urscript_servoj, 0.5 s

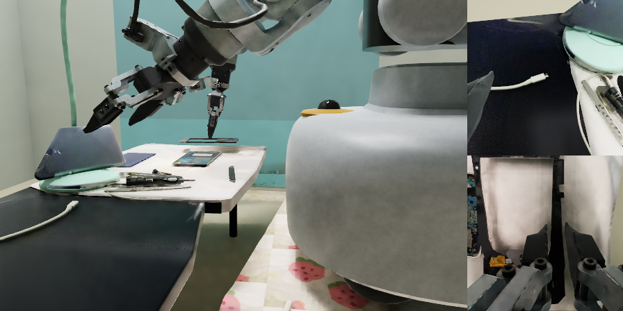R joints -11 31 -59 101 111 -32 45, 381 -266 37, 17 2 -98, 11 -99 0, 14. L joints 88 -73 -27 -114 -14 28 -1, 413 219 112, 79 -11 -61, -16 -99 -2, 92. Camera 159 710 169, 16 -97 -18, -99 -16 -1
servoj([-0.1866, 0.5422, -1.0302, 1.7688, 1.9457, -0.5668, 0.7934]) # right
rq_move(218) # right
servoj([1.5362, -1.2778, -0.4732, -1.9900, -0.2380, 0.4973, -0.0255]) # left
rq_move(0) # left

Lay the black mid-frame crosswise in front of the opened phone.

servoj([-0.0681, 0.5353, -1.2017, 1.7992, 1.6307, -0.7066, 0.5107]) # right
rq_move(255) # right
